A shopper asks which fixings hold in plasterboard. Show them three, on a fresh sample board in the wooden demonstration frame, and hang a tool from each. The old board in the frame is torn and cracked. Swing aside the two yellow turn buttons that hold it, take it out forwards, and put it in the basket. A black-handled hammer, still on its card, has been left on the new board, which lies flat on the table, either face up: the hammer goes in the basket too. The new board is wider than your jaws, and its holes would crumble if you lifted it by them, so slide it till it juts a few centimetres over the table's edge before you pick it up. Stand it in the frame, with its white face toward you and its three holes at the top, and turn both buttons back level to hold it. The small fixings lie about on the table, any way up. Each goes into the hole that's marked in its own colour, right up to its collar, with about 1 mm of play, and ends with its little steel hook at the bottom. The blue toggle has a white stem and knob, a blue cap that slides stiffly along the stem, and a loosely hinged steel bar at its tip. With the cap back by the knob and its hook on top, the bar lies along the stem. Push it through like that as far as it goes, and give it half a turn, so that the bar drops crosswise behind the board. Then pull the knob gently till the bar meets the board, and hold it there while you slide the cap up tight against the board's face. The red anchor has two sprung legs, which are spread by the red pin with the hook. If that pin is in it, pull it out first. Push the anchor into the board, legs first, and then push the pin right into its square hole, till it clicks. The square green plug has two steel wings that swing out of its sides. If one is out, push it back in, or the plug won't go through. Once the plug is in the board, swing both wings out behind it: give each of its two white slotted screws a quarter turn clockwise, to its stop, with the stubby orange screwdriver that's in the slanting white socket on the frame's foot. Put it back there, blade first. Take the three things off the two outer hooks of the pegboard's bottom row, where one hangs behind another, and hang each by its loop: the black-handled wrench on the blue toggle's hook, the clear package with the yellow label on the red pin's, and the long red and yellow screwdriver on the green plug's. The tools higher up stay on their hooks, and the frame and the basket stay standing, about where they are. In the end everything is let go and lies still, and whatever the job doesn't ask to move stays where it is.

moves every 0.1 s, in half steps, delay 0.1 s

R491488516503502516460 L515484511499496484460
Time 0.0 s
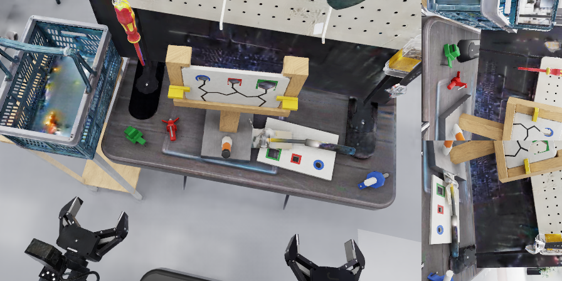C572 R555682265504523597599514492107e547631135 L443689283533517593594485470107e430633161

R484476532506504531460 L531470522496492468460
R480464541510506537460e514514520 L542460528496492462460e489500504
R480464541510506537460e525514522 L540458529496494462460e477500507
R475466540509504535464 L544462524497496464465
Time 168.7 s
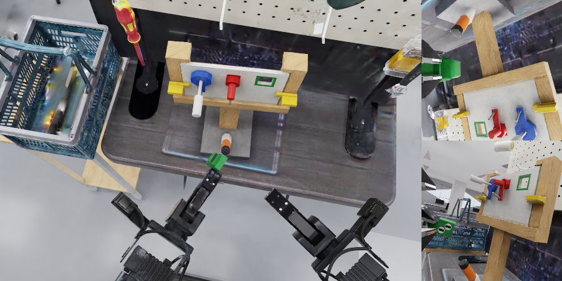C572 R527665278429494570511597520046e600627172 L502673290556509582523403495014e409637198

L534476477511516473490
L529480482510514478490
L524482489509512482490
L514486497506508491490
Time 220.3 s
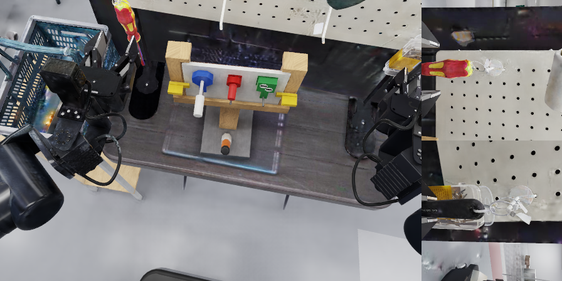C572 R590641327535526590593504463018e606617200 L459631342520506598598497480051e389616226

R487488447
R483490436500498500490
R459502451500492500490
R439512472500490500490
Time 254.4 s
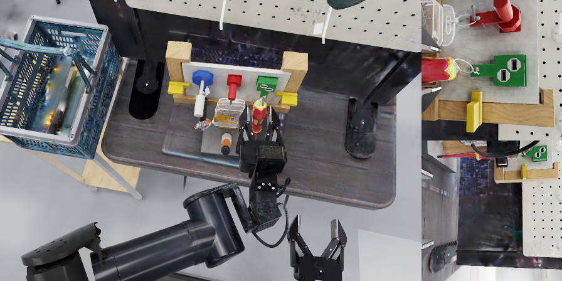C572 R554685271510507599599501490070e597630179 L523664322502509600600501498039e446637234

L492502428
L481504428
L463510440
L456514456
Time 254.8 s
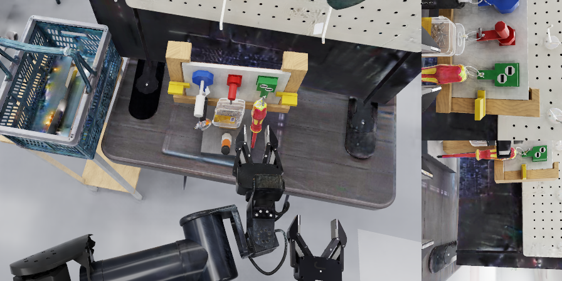C572 R554685271510507599599501490070e597630179 L521663311502509600600501498039e441639231

L456514466
L477508478
L482506481e484508473
L480504482e483508469
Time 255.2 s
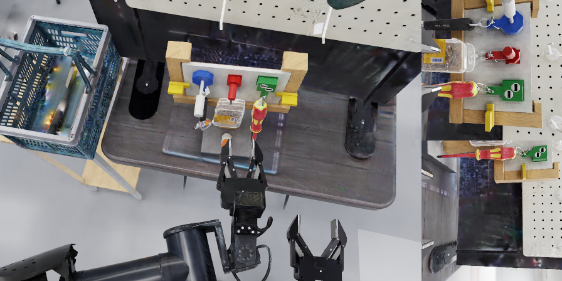C572 R554685271510507599599501490070e597630179 L514664305503509600600501497039e433640227

L476512480
L481510486
L485506489
L487504488
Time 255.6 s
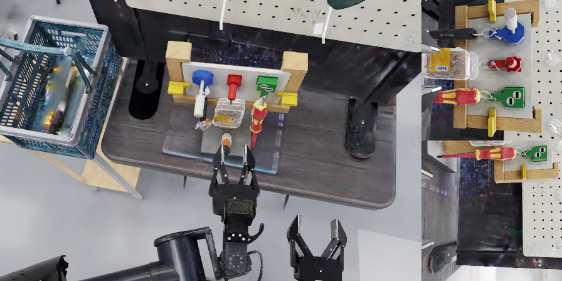C572 R554685271510507599599501490070e597630179 L510666302503510600600501497039e429640223

L489504488e493506475
L489504488e492506471
L487508488
L494504493
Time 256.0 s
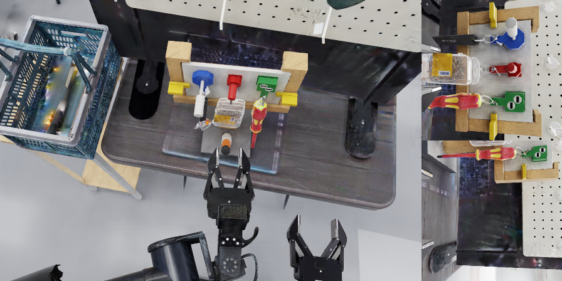C572 R554685271510507599599501490070e597630179 L508666300503509600600501497039e427641220

L497502496
hold
hold
hold
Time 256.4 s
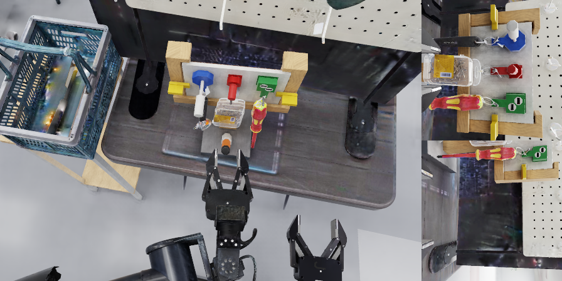C572 R554685271510507599599501490070e597630179 L507666300503510599600501497039e427641220

hold
hold
hold
hold
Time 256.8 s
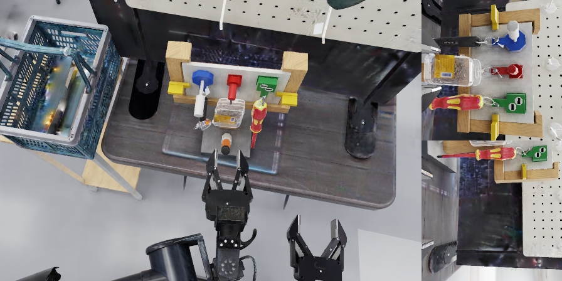C572 R554685271510507599599501490070e597630179 L507666300503510599600501497039e427641219

hold
hold
hold
hold
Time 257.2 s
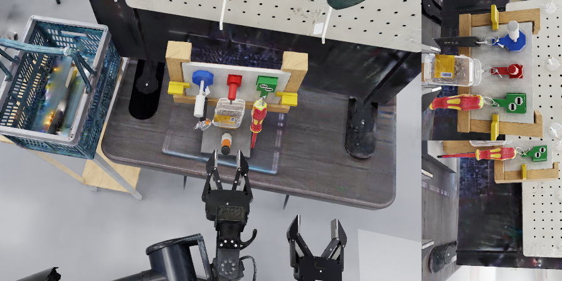C572 R554685271510507599599501490070e597630179 L507666300503510599600501497039e427641219

hold
hold
hold
hold
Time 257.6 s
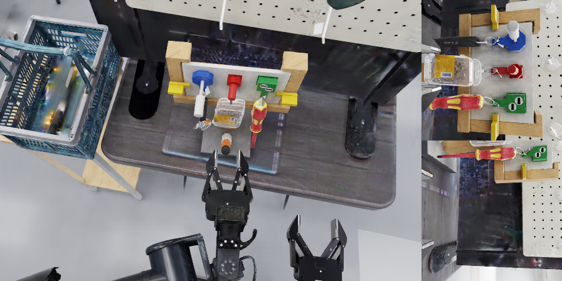C572 R554685271510507599599501490070e597630179 L507666300503510599600501497039e427641219

done
